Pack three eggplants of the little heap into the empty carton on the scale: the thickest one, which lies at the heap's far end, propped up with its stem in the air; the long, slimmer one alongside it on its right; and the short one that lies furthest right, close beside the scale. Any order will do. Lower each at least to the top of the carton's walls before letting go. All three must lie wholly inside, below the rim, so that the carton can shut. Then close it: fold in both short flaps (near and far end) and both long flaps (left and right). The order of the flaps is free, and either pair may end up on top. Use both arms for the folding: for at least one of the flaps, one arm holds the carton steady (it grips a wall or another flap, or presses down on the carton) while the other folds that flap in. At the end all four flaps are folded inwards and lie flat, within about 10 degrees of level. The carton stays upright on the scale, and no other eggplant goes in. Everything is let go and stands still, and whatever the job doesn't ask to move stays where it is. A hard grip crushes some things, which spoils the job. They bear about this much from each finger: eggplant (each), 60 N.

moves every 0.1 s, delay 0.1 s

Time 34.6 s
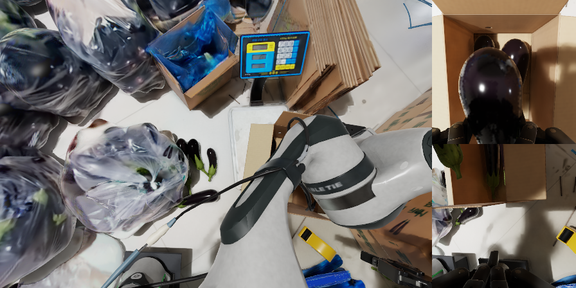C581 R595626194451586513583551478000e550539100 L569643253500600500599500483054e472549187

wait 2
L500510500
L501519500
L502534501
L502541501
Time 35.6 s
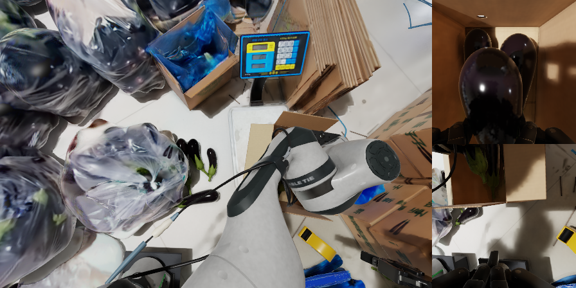C581 R595626194451586513583551478000e550539100 L569666253500600500599500483053e476555191

L501533501
L501526501
L500518502
L500518501
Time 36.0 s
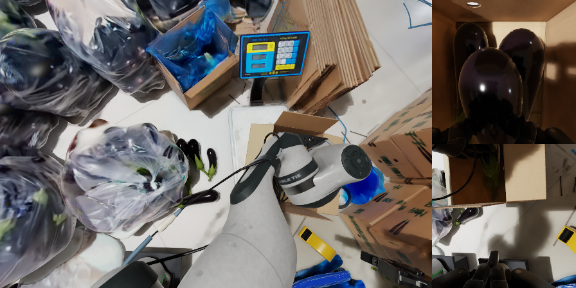C581 R595626194451586513583551478000e550539100 L569679253500600500599500483053e479560194

L501518500
L501516501
L500508501500500500536
L500503502500500500536
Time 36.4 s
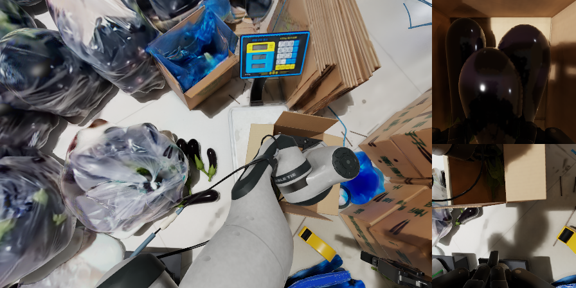C581 R595626194451586513583551478000e550539100 L569686253500600500599500483053e480563195

L500500501500500500536
L500500500500500500528
L500501500500500500518
L500501500500500500509
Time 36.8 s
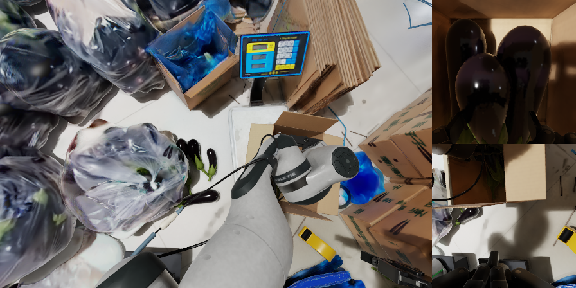C581 R595626194451586513583551478000e550539100 L569686253500600500599500483085e481563196

hold
hold
hold
hold
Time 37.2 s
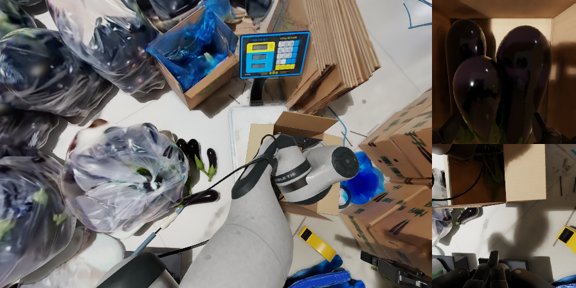C581 R595626194451586513583551478000e550539100 L569686253500600500599500483089e480563195

hold
L500490500
L500480500
R501501506 L499461499
R502501512 L499450498
R504503528501499501500 L496443491499501499460
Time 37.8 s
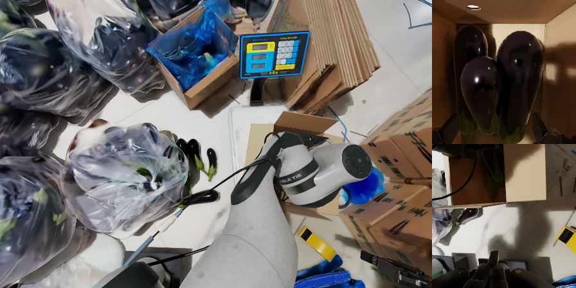C581 R595626195451586513583551478000e551539101 L569675254500600500599500483089e478558193

R506504538 L493442484499500498460
R509505552500499502500 L487448471498500490460
R510505559500499503500 L485453461498500483460
R511505563500498503500 L479460455497500480460
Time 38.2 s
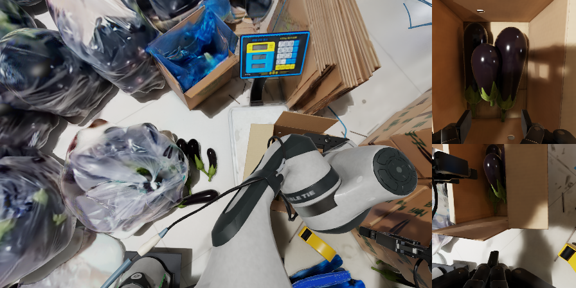C581 R598628213449585513582553479000e557534117 L567651245510599498598489483060e468544183

R511506563501498503500 L479463452497500481460
R510502546500499503500 L483464451498500483460
R508502533 L489481471499500491466
R505501520501499500500e460507570 L496496490500501497477
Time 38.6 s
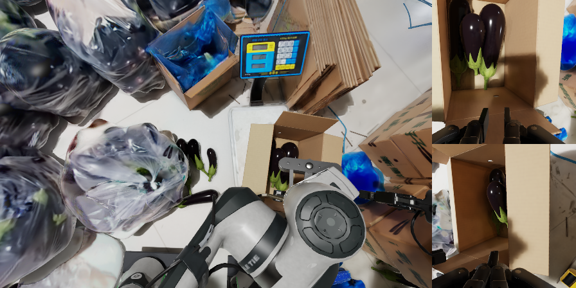C581 R602630234447584511582554481000e558529150 L559635228535594494592465484018e451530163

R505508537502500504500e465522590 L496490485499501494487
R514508556502499502500e450534628 L490483471498500486500
R512501586501498500500e445546650 L485478460498500480500
R512507600500497502500e452560662 L489502471498500483500
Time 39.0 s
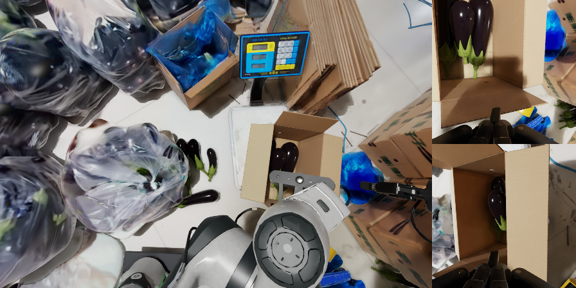C581 R603630242444582513580557483000e564531154 L556629219548587492586451485000e445527153

R518517608499498504500e462575669 L494519481498500487500
R519522617498497503500e464587674 L497528489499500494500
R514523623496497501500e462597674 L498529491
R502526617496496501500e456601663 L500526496
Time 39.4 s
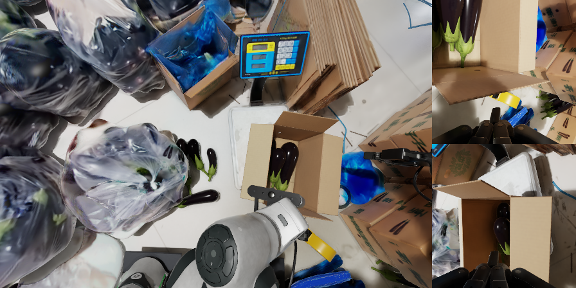C581 R608630266440579516577562485000e575541168 L553637211561579489578438487000e441526147

R493528602497496501500e453601642 L500520498
R477523566e429568609 L500508498
R464515535e410534579 L500502498
R459507509e398504557
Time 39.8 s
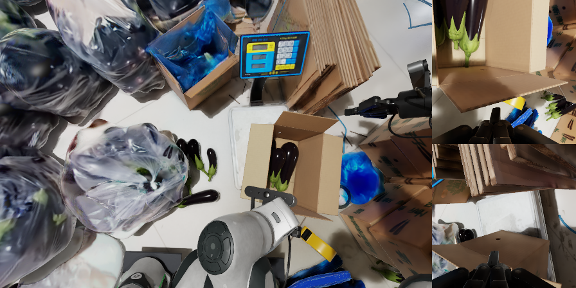C581 R603641299438578510577562487000e582562193 L553643210561579489578438487000e444527150

R463505501e395498550
R473506500e399506552
R481506502e402513554
R494501501e407517555
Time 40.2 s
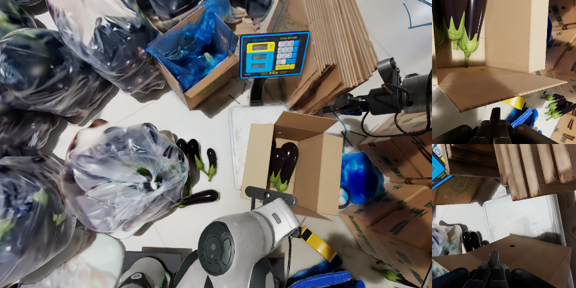C581 R589644301439578510577562486000e576556192 L553643210561579489578438487000e444527150

Re409518555
R501498501e410520555
Re410520556
Re410520556
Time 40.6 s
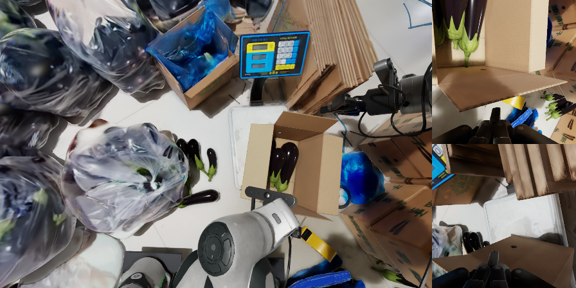C581 R588644301439578510577562486000e575555192 L553643210561579489578438487000e444527150

Re410520556
Re410520556
Re410520556
Re410520556
R499500490 L501501509
R497501481 L502502519
R495502470 L504505530
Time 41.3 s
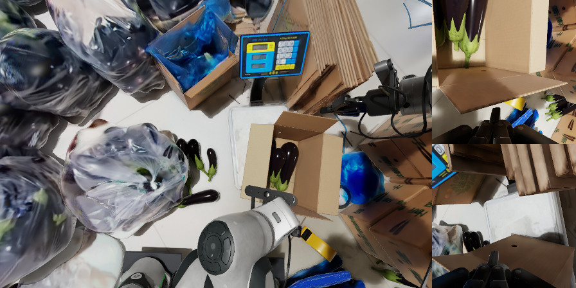C581 R587644299439578511577562487000e575554190 L553643212561579490578439487000e444527152

R494502467e504479470 L506509533
R494508465e508482469 L506514529
R496515465 L505518525
R496520473 L503520517
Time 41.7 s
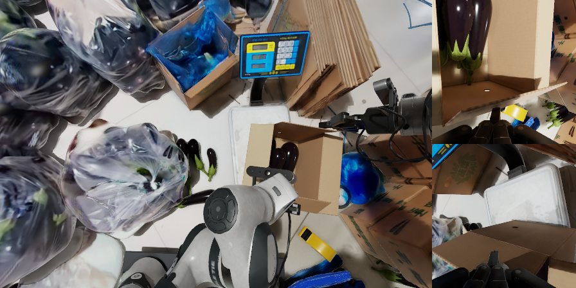C581 R585645285439578511577562486000e575546180 L555648224560579489578439487000e449529162

R494518481 L503519512
R497519489e512502491 L502517506
R500521492e518506492 L502515503
R502516497 L502511502
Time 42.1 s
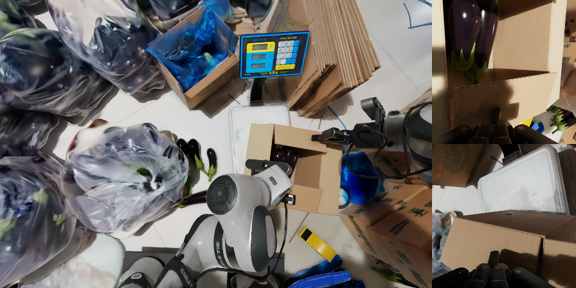C581 R583653278439578511577562487000e575544176 L555655228560579489578439487000e453532169

R500511499 L502508502
R498506502 L502504502
R500507501 L501503501
R501506500e508505499 L501502501
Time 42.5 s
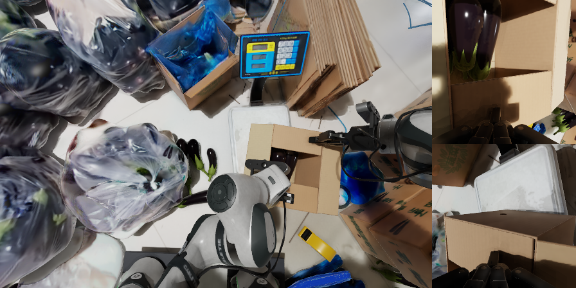C581 R583657277439578511577562487000e578545175 L556657228561579489578438487000e454532170

R501506500e508505499 L501502501
R501506500 L501502501
R501506500 L501502501
R501506500 L500502500
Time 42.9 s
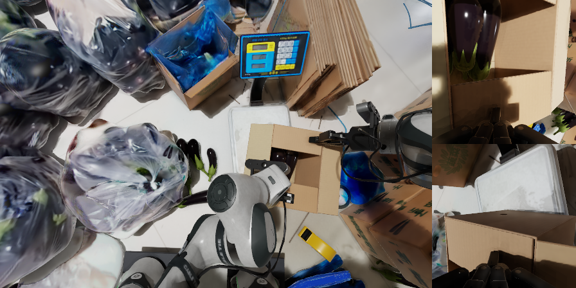C581 R583657277438578511577563487000e580546175 L556657228561579489578438487000e454532170

R501506500 L500502500
R501506500 L500502500
R501506500 L500502500
R501506500 L495492501
R501506500 L490482501
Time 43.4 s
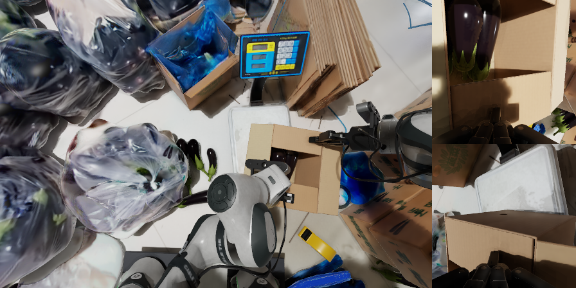C581 R583657277438578511577563487000e580546175 L556657229561579489578438487000e453532170

R501506500 L470479505
R501506500 L453485508
R501506500 L440502513
R501506500 L441509514
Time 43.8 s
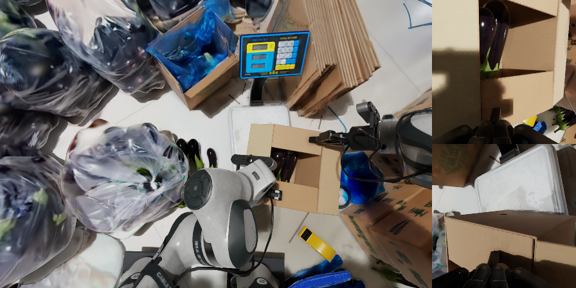C581 R583657277438578511577563487000e580546175 L542652233561579490578439487000e448529165

R501506499 L446523514
R501506499 L450531513
R501506499 L469540511
R501506499 L485544509
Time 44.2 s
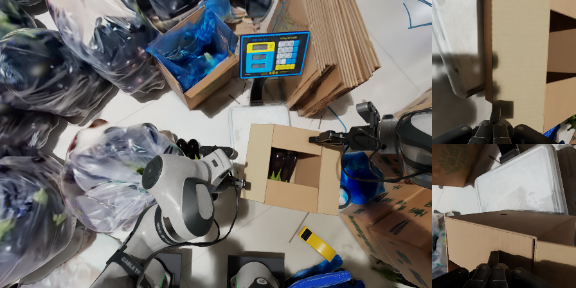C581 R583657277438578511577563487000e580546175 L520663239560579489578439487000e445530169

R501506499 L507538504
R501506499 L518530500
R501506499 L524513499
R501506499 L520504499
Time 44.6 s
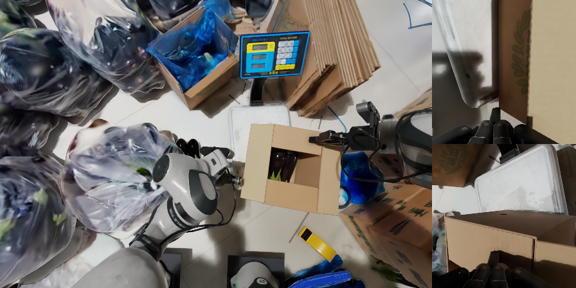C581 R583657277438578511577563487000e580546175 L522678240560579489578439487000e450535181

R501506499 L509498501
R501506499 L502498501
R501506499
R501506499
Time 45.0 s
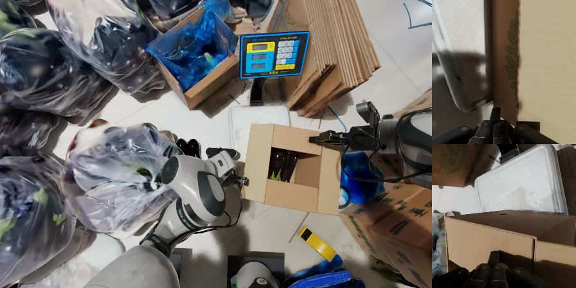C581 R583657277438578511577563487000e580546175 L526678240561579489578439487000e451536181

R501506499
R501506499
R501506499
R501506499
R501506499
R501506499 L501490499
R501506499 L501480499
R501506499 L499471499
R500506499 L498470499
R500506499 L503470498
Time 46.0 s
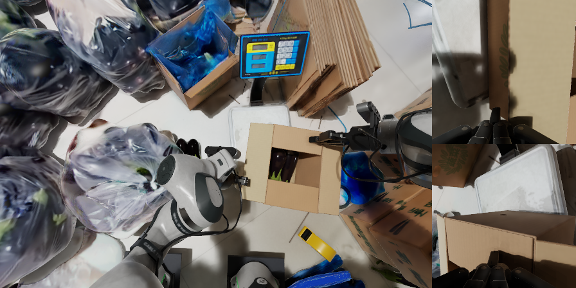C581 R583657277438578512577563487000e580546175 L525670240560579490578439487000e449533176

R500506499 L504472498
R500506499 L510470497
R500506499 L516466497
R500506499 L530468495
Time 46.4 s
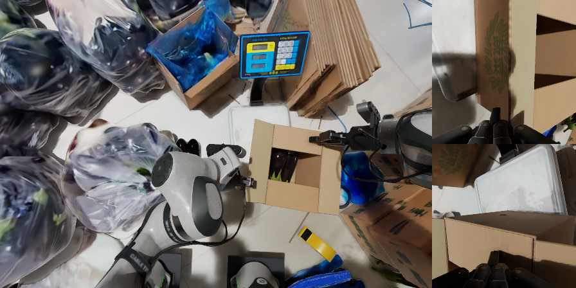C581 R583657277438578512577563487000e580546175 L528657240561579489578438487000e446530168

R500506499 L537473495
R500506499 L543487495
R500506499 L543497496
R500506499 L538510497
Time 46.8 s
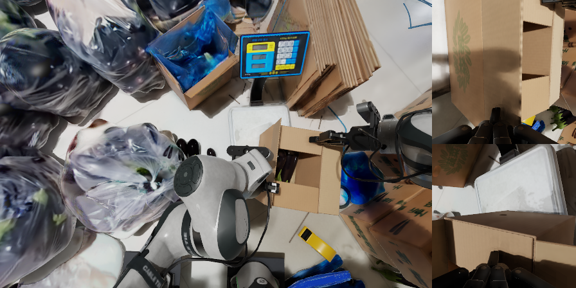C581 R583657277438578512577563487000e580546175 L544647236561579489578438487000e447529164

R500506499 L534513498
R500506499 L523516499
R500506499 L516519500
R500506499 L508517501
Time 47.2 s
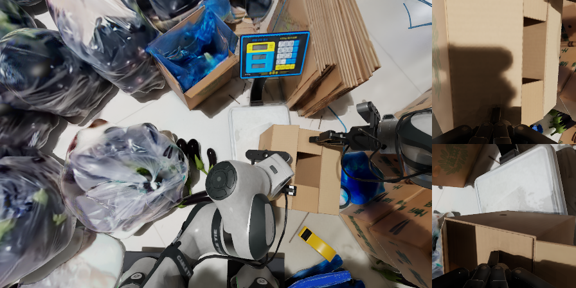C581 R583657277438578512577563487000e580546175 L556653234560579489578439487000e453532171

R500506499 L505513501
R500506499 L503508500
R500506499 L502508500
R500506499 L502505500
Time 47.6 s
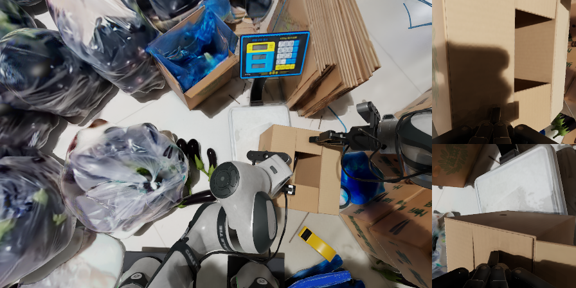C581 R583657277438578512577563487000e580546175 L557657234560579489578439487000e455534174

R500506499 L501504500
R500506499 L501504500
R500506499 L501504500
R500506499 L501504500
R500506499 L501504500
R500506499 L501504500
R500506499 L501504500
R505495498 L501504500
R509485498 L501504500
R529477493 L501504500
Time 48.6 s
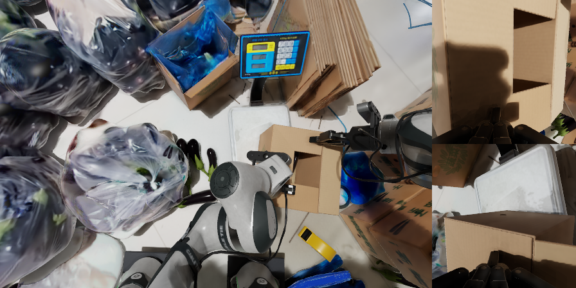C581 R584656277439578511577562487000e580546174 L557657234561579489578438487000e455534174

R544477488 L501504500
R558490484e527515491 L501504500
R561500484e535523493 L501503500
R558517485 L501504500
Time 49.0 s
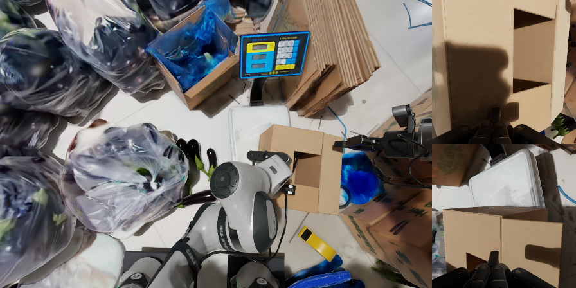C581 R604649271439579512577562486000e584548171 L557658234561579489578438487000e455534174

R552526484 L501504500
R533540488 L501503500
R520545491e524528500 L501504500
R498541498e516519498 L501504500
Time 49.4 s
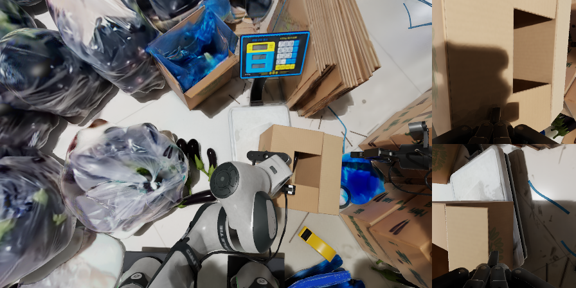C581 R622662264439578511577562486000e596558170 L557658234561579489578438487000e455534174

R485532503 L501504500
R479515503 L501503500
R481504503 L501503500
R491498501 L501504500
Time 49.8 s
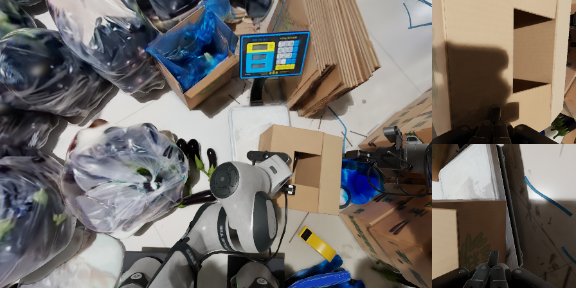C581 R616674264439578511577562487000e599562170 L557658234561579489578438487000e455534174

R498499500 L501504500
L501504500
L500503500
L500503500
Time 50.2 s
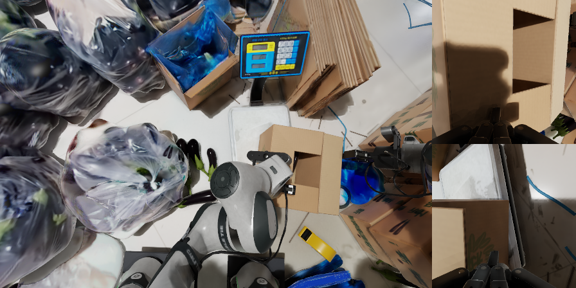C581 R615674264439578511577562487000e598561169 L557658235561579489578438487000e455534175

L500503500
L500503500
L500503500
R499490500 L500503500
R497480500 L500503500
R495470499 L500503500
R495469499 L500503500
R488469500 L500504500
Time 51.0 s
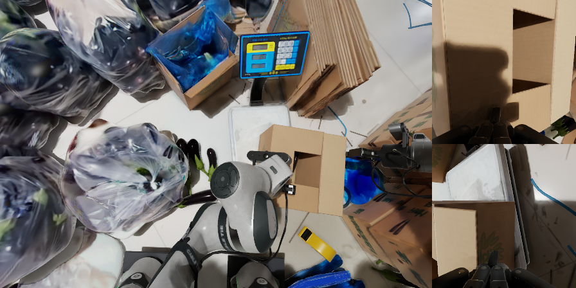C581 R614665265439579511577562487000e596557168 L557658235561579489578438487000e455534175

R486467500 L500503500
R474466501e486481490 L500503500
R466468502e483479489 L500503500
R458481502 L500503500
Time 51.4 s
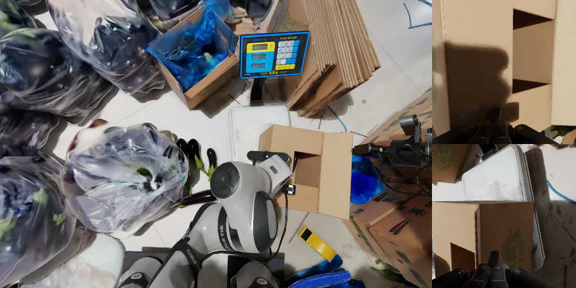C581 R606651267439578511577562487000e590550166 L557658235561579489578438487000e455534175

R457491503 L500503500
R459503504 L500503500
R465509504 L500503500
R475516502e501501500 L500503500
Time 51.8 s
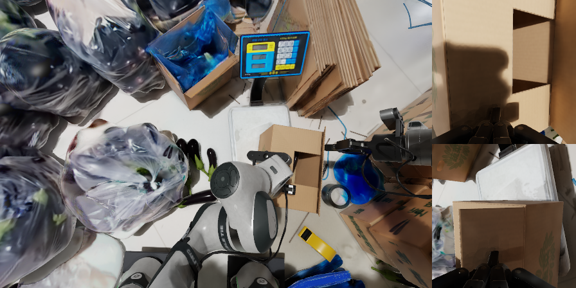C581 R589648269439578511577562487000e583544164 L557658235561579489578438487000e455534175

R481518501e505504500 L500503500
R491517500 L500503500
R496516500 L500503500
R499512500 L500503500
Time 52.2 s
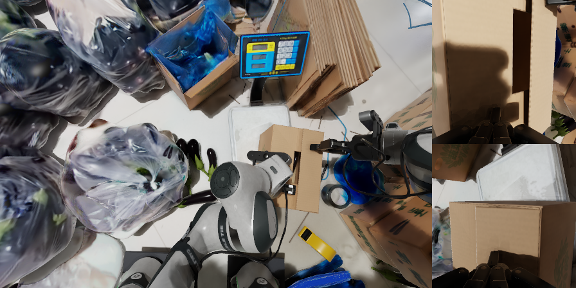C581 R582655270439578511577562487000e584544164 L557658235561579489578438487000e455534175

R499510500 L500503500
R500506500 L500503500
R500504500 L500503500
R500504500 L500503500
